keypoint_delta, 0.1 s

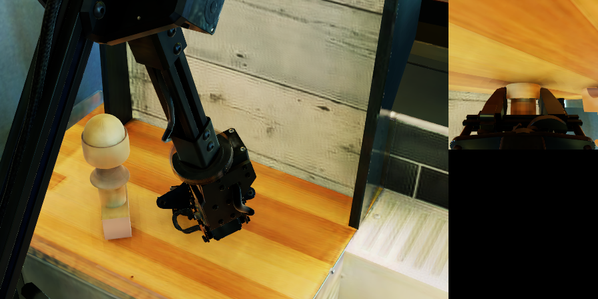R -25 504 580, -12 61 78, -99 1 -16, 40. Camera 524, 0 61 80, 100 0 0

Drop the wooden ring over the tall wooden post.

R500500502491499500504499501
